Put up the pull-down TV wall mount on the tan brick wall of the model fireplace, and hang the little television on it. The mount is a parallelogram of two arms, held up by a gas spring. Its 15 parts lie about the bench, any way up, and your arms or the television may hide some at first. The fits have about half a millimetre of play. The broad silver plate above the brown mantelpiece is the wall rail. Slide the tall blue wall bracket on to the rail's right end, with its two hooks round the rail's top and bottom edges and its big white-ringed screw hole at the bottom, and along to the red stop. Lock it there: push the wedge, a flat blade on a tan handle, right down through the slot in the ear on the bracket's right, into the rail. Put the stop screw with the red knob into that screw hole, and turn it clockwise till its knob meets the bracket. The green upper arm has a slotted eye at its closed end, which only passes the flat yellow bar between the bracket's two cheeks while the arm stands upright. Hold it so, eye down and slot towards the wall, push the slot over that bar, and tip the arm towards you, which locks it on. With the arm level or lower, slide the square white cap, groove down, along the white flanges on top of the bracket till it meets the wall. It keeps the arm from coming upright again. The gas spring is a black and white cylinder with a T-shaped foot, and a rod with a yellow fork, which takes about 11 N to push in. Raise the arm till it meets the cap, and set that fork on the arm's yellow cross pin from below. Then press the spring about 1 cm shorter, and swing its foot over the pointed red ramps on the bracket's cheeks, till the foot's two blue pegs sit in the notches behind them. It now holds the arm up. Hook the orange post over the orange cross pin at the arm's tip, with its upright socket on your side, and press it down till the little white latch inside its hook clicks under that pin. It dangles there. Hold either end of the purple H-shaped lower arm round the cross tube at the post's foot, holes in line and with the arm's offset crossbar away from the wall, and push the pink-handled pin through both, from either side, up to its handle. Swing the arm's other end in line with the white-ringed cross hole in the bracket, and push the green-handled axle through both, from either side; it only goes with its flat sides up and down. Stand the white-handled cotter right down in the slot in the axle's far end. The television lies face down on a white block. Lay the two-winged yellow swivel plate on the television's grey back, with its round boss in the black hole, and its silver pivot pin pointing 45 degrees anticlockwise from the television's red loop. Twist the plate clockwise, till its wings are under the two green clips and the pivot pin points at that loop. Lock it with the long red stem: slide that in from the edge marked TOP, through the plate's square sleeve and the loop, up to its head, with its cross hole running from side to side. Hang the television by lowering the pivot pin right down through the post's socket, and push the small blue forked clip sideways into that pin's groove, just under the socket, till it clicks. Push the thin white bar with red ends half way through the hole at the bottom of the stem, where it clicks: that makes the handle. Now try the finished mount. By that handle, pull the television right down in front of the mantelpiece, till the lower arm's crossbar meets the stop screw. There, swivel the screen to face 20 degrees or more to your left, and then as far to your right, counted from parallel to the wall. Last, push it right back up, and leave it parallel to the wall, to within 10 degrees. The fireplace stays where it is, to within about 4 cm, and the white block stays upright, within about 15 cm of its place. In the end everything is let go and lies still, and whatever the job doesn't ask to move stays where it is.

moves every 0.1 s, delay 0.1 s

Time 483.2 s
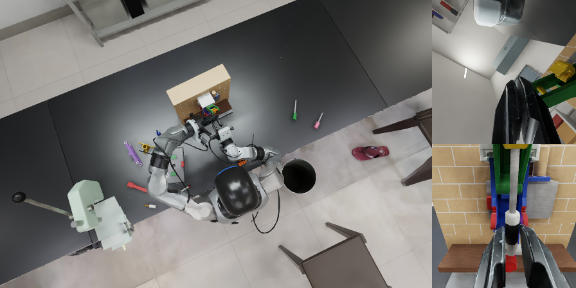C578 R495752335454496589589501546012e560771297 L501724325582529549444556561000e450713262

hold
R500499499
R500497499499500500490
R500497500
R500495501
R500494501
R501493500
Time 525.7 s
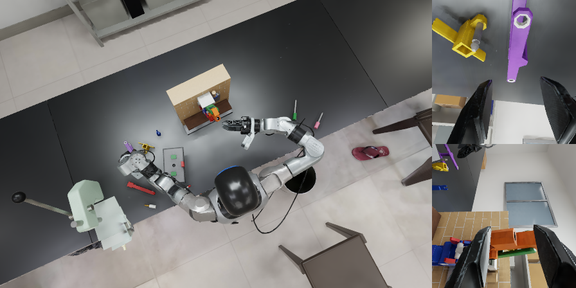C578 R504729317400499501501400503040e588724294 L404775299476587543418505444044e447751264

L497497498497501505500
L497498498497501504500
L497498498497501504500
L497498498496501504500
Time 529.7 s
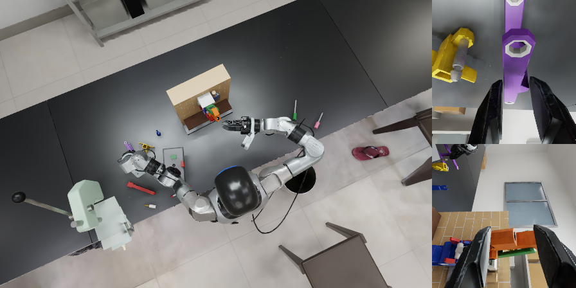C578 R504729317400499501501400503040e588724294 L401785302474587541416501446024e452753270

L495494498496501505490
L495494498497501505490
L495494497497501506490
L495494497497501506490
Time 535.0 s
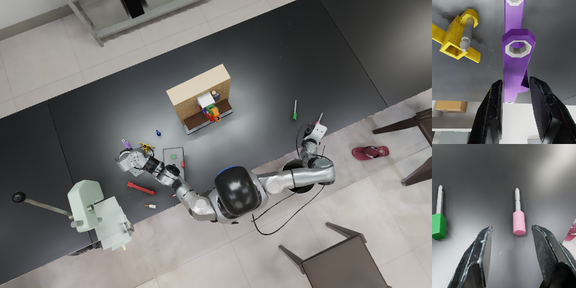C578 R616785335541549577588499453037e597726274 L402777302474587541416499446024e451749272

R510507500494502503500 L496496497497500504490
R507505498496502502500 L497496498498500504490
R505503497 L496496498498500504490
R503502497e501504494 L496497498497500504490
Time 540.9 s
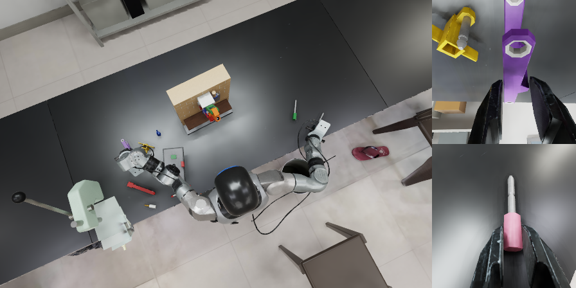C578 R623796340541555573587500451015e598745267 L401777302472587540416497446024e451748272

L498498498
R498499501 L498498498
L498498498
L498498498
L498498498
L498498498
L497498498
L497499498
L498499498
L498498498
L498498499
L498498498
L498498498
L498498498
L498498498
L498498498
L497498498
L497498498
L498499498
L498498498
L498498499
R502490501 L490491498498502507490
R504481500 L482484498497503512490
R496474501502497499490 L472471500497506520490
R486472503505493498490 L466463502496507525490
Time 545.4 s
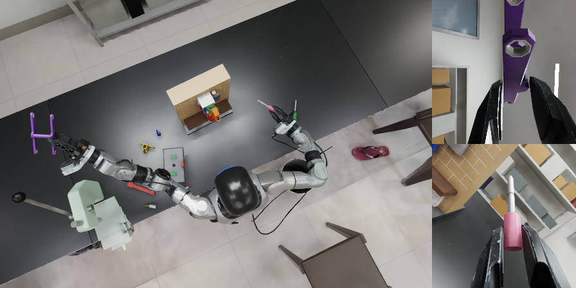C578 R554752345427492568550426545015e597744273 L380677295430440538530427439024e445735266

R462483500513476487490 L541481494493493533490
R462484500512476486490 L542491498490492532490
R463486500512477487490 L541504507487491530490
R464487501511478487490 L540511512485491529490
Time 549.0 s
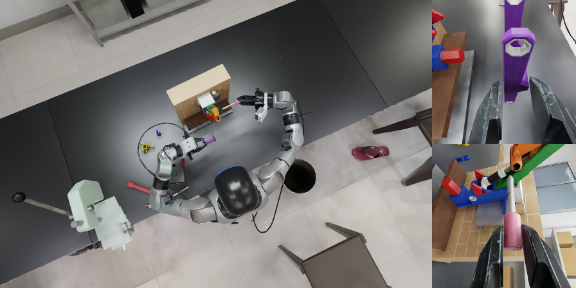C578 R520738345401514504487404523016e576743307 L487761312582541540540509409023e443756250

R497494499 L508504540491492505490
R497495499 L504503538493492505490
R498497499 L501501530495494503490
L500496524497495502490
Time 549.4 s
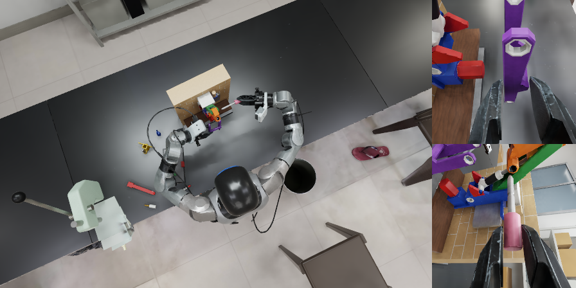C578 R519736345401514504488403523016e576742307 L492762325576552539544502410023e448751265

L498492513499496501490
L498489505
L499490502
L499492502
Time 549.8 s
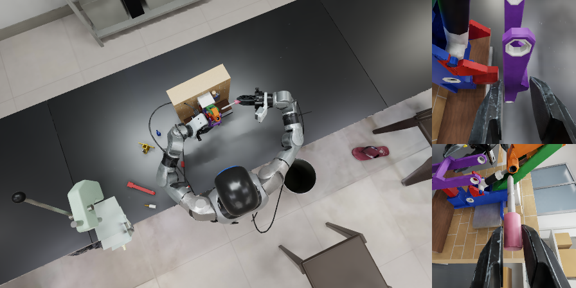C578 R519736345401514504488403523016e576742307 L492762330573555540548501412024e450748270

L500492502
L500493501
L500493502
L500493502502500498490
L500493502
L501493502502500498490
L501493502
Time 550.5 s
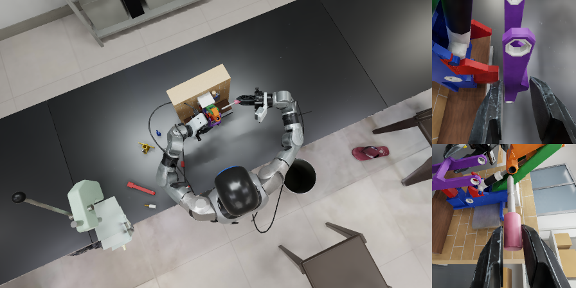C578 R519736345401513503488403523016e576742307 L492761329573556540548501412023e450748270

L501493502
L501493501
L501493502
L500493502
L500493501
L500493501
L500494501
L500494501
L500494501
L500494501
L500494501
L500494501
L500496501
L500497501
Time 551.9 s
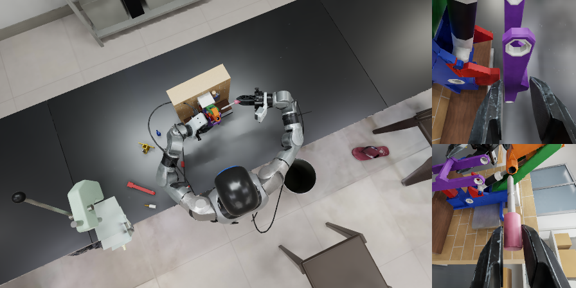C578 R519736345401513503488403523016e576742307 L492760330573554541548501412023e450748270

hold
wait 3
L500495501501500498490e500500500
L500488502503499496490e499498499
L499485502503499495490e499498499
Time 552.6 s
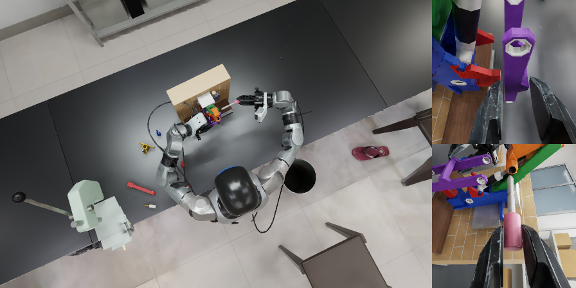C578 R519736345401513503488403523016e576742307 L491759330574553542548502412023e450748270

L500489501502500496490e499498500
L500495500
hold
hold
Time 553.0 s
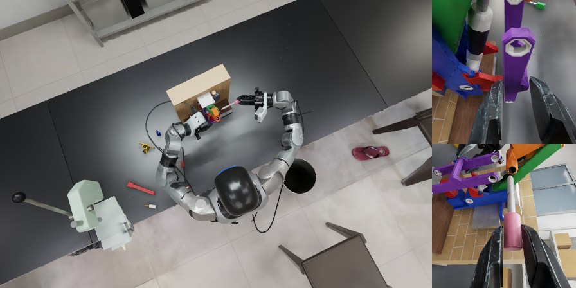C578 R519736345401513503488403523016e576742307 L491756331575550543548502413023e450747270

hold
hold
L500499499501500500490
L499499499
hold
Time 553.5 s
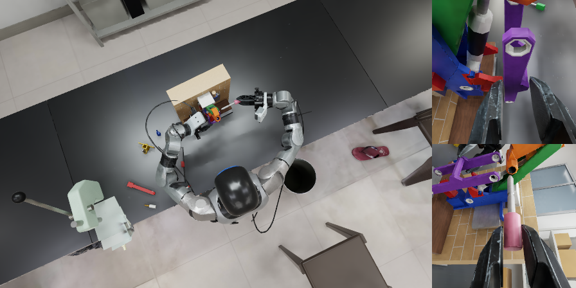C578 R519736345401513503488403523016e576742307 L491755330576549543548503413023e450747270

hold
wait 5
L500498500501500500504
L500496501
L500497501
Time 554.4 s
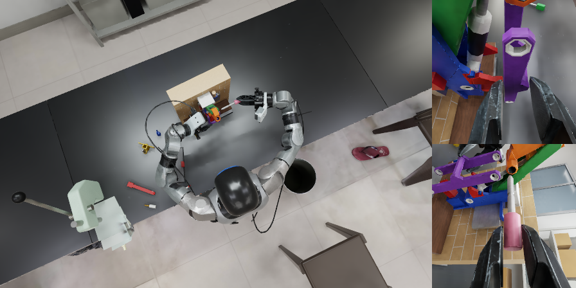C578 R519736345401513503488403523016e576742307 L491755330576549544548503413024e450747270

L500496501
L500494501
L500494500
L499494500
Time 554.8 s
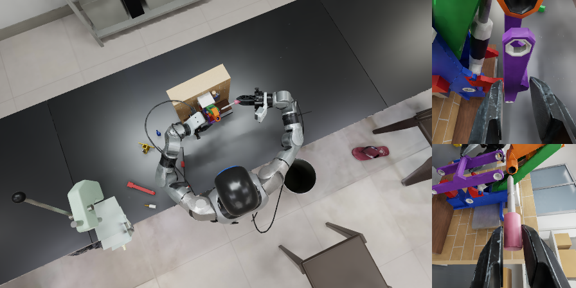C578 R519736345401513503488403523016e576742307 L491754330576548544548504413024e450747270

L499494500
L500493501
L500495501
L499495501
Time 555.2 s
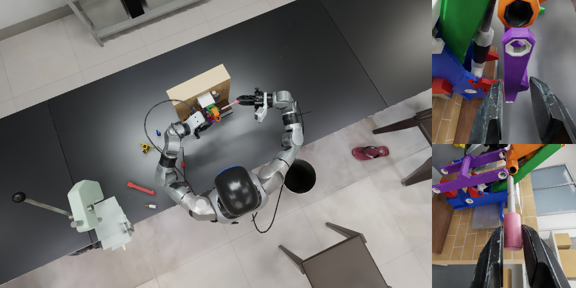C578 R519736345401513503488403523016e576742307 L491752330575549544549504413024e449746270

L500494500
L500493500
L500494501
L499495501
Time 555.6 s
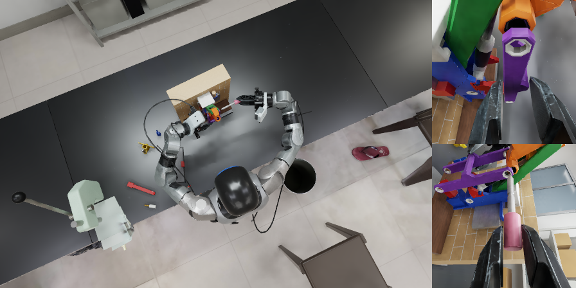C578 R519736345401513503488403523016e576742307 L491751330576548544548504413024e450745270

L499494501
L500496500
L500497500
hold
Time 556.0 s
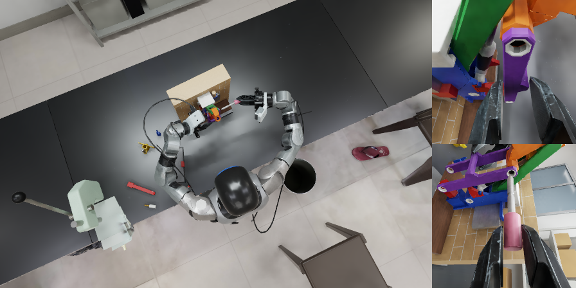C578 R519736345401513503488403523016e576742307 L491749330576548544548504413024e450744271

hold
hold
hold
hold
hold
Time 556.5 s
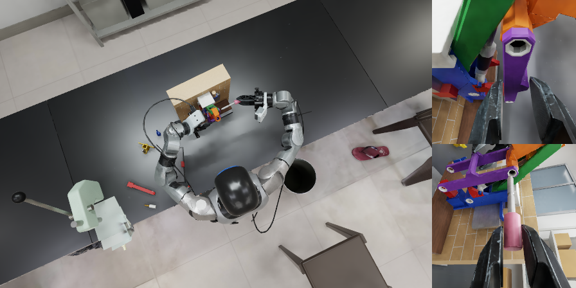C578 R519736345401513503488403523016e575742308 L491749330575549544549504413024e450743271

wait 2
R500499502
R499498503500499501490
R500499503
hold
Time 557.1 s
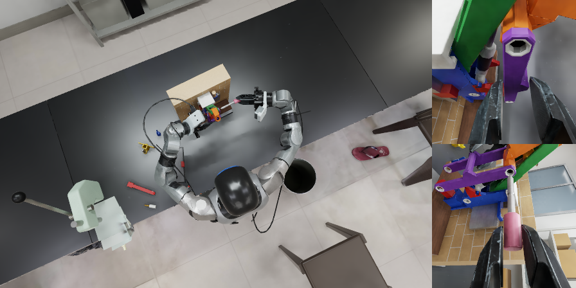C578 R519735345401512503489403523016e575742308 L491749330575549544549504413024e450743271

hold
hold
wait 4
R498500499
R497500498
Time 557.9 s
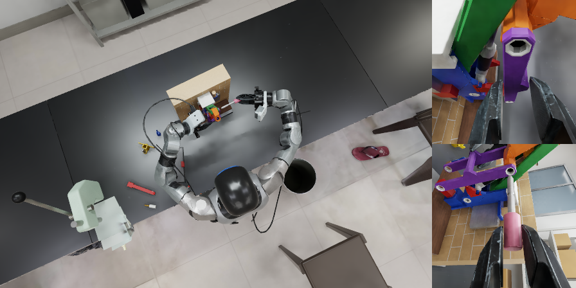C578 R519736346401512502489403523016e574742308 L491749330575549544549504413024e450743271

R496500497
R496501498
R496501498
R496501498
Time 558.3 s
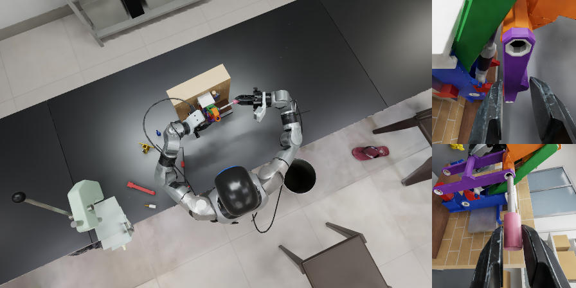C578 R517735345401511502489403522016e575742308 L491749330575549544549504413024e450743271

R497502498
R497501498
R497500498
R496500498
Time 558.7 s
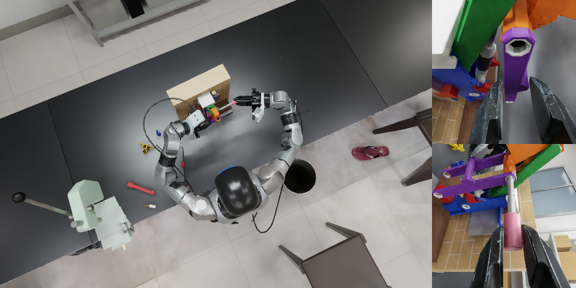C578 R516736344401512502489403523016e575743308 L491749330575549544549504413024e450743271

R496500498
R496500498
R496500498
R496500498
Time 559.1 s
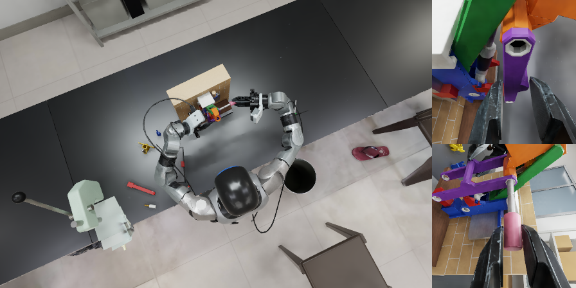C578 R514736343401512502489403524016e576743307 L491749330576549544549504413024e450743271

R496499498
R496499498
R496499498
R497499498
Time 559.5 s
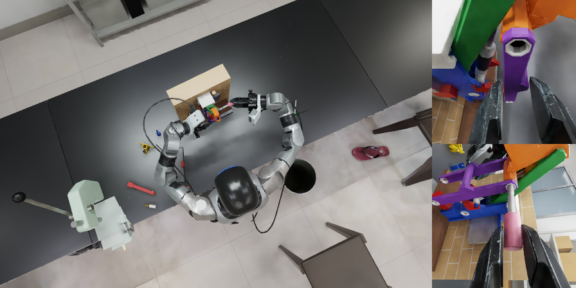C578 R513736342401512502489403524016e576743307 L491749330576549544549504413024e450743271

R497499499
R497499499
R496499498
R496499498
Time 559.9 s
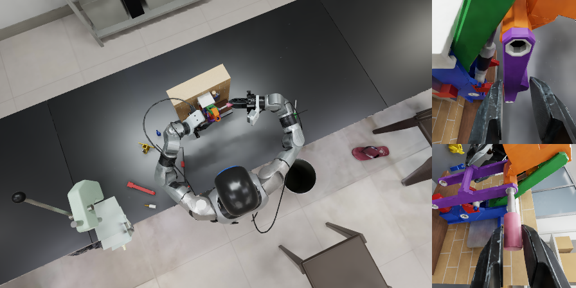C578 R511736341401512502489404524016e577743307 L491749330576549544548504413024e450743271

R496499498
R497499499
R497499498
R497499498
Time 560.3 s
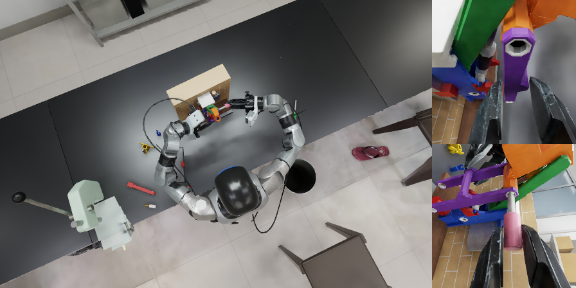C578 R510736341401512502488404524016e577743306 L491749330575549544549503413024e450743271

R496499498
R496499498
R497499498
R497499498
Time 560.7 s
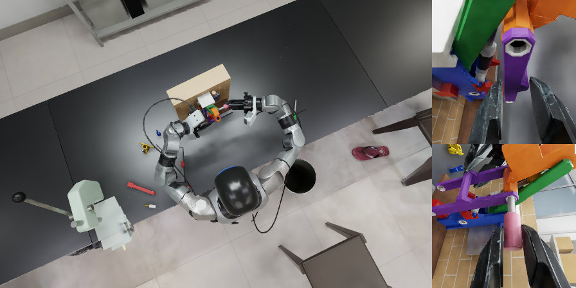C578 R508736340401512502488404524016e577743306 L491749330575549544549504413024e450743271

R497499498
R496499498
R496499498
R497500499
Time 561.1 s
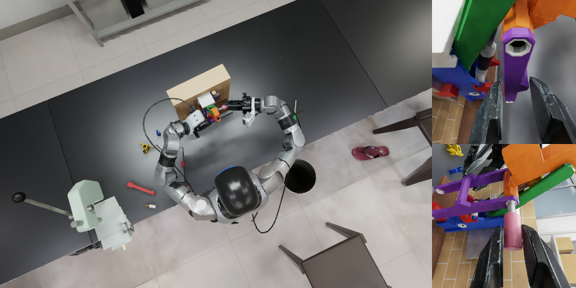C578 R507736339401513502488404524016e577743306 L491749330575549544549504413024e450743271

R497500498
R497499498
R496499498
R495500498
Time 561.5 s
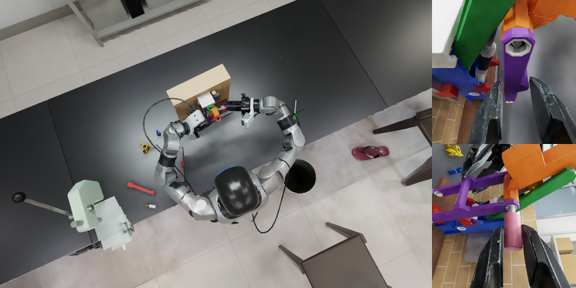C578 R506736339401512502488404524016e577743306 L491749330575549544549504413024e450743271

R497500498
R496499498
R496500498
R495500497
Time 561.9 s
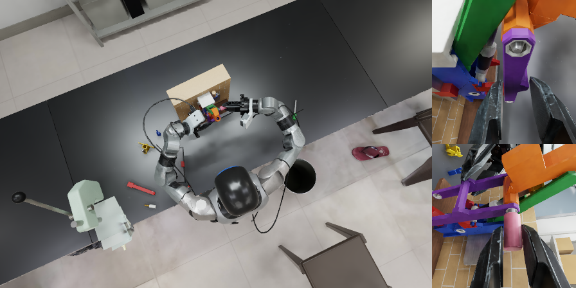C578 R505736338401513503488404524016e577743306 L491749330575549544549503413024e450743271

R494499496
R495500496
R496500498
R498500498
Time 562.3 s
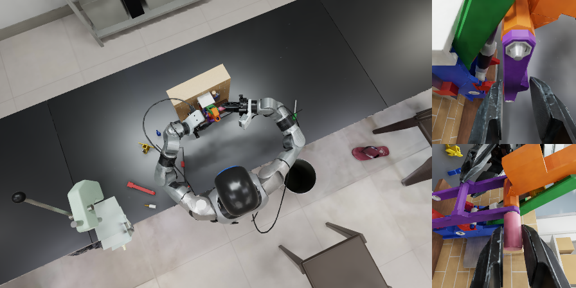C578 R504736337401513503488404524016e577743306 L491749330575549544549503413024e450743271

hold
hold
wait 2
R499499500
R499498500
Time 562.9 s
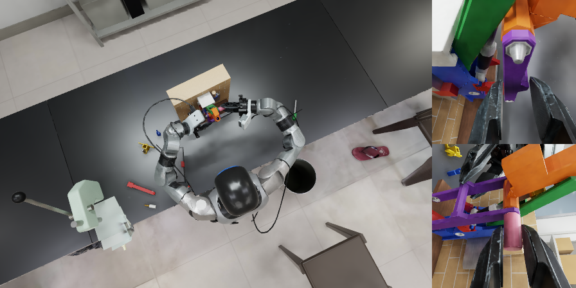C578 R503736337401512503489403523016e577743306 L491749330575549544549503413024e450743271

R499499500501499500514
R499499500500499500512
R500499500500500500508
R501499502
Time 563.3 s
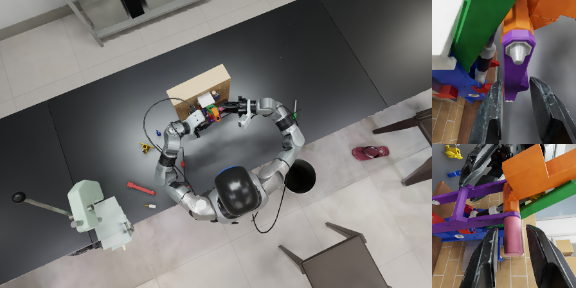C578 R503736337401513502488403523026e577743306 L491749331576549544549504413024e450743271

R501498502
R501498501
R501498501
R501498501
R501498502
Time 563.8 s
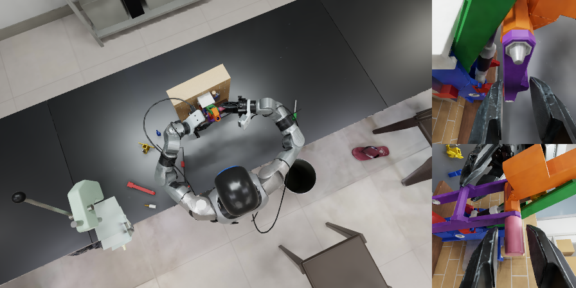C578 R503736337401513502488403523026e577743306 L491749331575549544549504413024e450743271

R501498502
R501498502
R501498501
R501498501
R501498501
R501498501
R501498501
R501498501
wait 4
R509499501
R517498502
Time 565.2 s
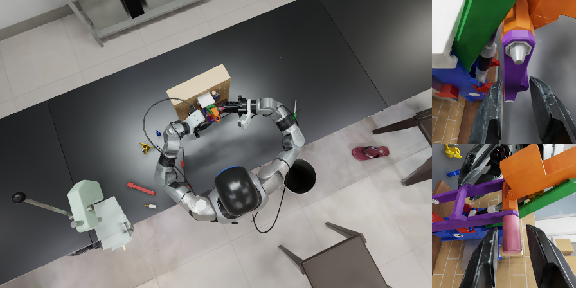C578 R503735337401513503488403523026e577743306 L491749331575549544549504413024e450743271

R524498500
R527496498500500501500
R527495500497504504500
R525493503494507507500
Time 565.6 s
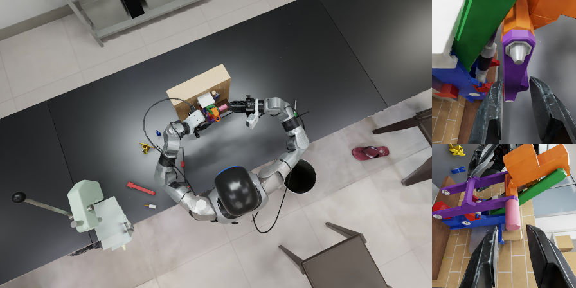C578 R512735338401513504489404525026e581742303 L491749331575549544549504413024e450743271

R521494507490512512500
R519494509488515515500
R519497510486518517500
R519496510486519517500
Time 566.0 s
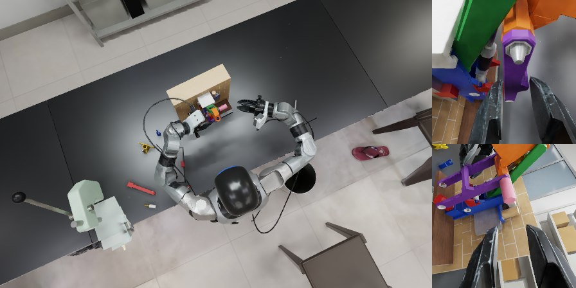C578 R521736341402502520506408538026e588740296 L491749331575549544549504413024e450743271

R520497509486520517508
R521496509486520517508e513484478
R522498509486520517505e511485479
R522498509485520517500
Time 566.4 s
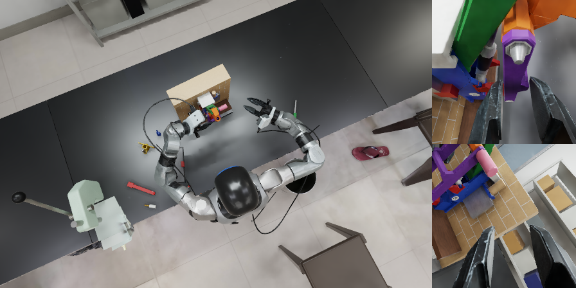C578 R529737344411492545533420550033e594737287 L491749330575549544549504413024e450743271

R523501508485521516500
R524503508484521515500
R525505508484521514500
R526507507483521513500
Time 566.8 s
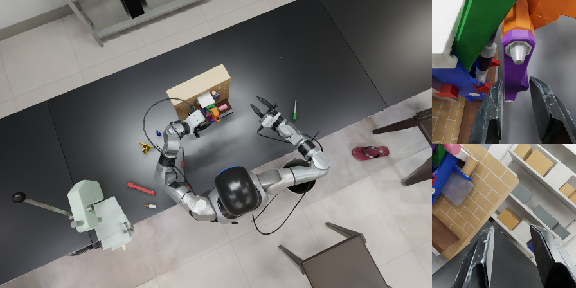C578 R537739348429488569560440552033e596734280 L491749330575549544549504413024e450743271

R527511506482522512500
R527513506482521511500
R528516505481521510500
R529518504480521509500
